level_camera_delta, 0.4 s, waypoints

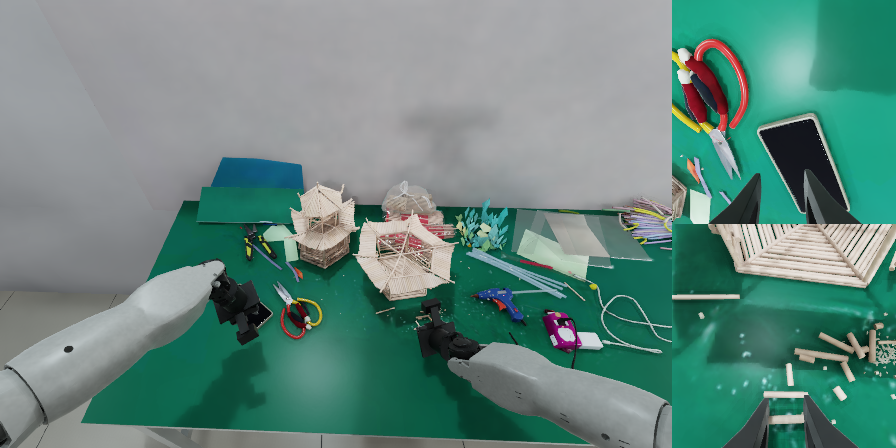R 242 884 427, -21 71 67, 95 0 30, 22. L -224 787 422, 17 97 15, -87 22 -44, 27. Base. Camera 909, 0 73 69, 100 0 0

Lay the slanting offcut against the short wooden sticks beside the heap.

R501504503500501500489 L500500500500500500501 B500500500
